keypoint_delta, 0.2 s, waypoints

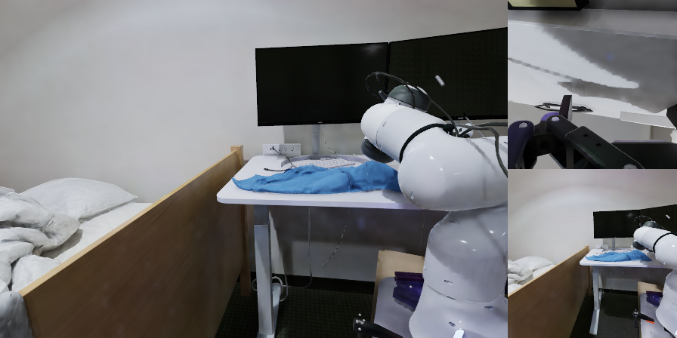R 928 284 1007, 81 57 -14, 7 14 99, 88. Camera 300, -1 24 97, 100 5 0

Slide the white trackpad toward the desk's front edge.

R499500495498499497501500497
